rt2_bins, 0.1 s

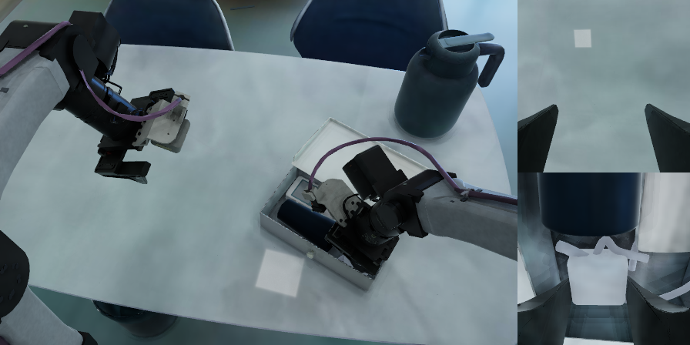R 246 -134 31, 15 25 -96, 86 -52 -1, 50. L 318 228 215, 6 -51 -86, -96 21 -19, 85. Camera -75 15 766, 55 6 -83, 7 -100 -3

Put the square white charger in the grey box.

0 128 128 128 128 128 128 64 128 128 128 128 128 128 6
